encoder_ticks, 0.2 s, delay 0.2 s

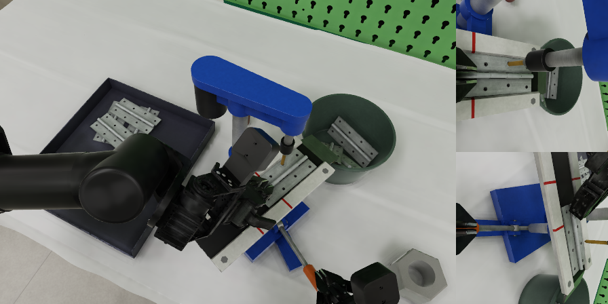R joints 11 -45 11 -123 -23 42 28, 409 -181 121, 49 59 -64, 77 -64 0, 0. L joints -46 29 -66 -105 90 38 59, 496 -25 173, 67 -27 -69, -38 -92 0, 7. Camera 216 -96 772, 46 23 -86, 45 -89 0
2178,1540,2173,648,1784,2527,2362,0,1523,2376,1292,852,3068,2484,2721,7

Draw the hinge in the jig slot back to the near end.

2178,1540,2173,648,1784,2527,2362,0,1588,2459,1293,707,3078,2457,2778,0
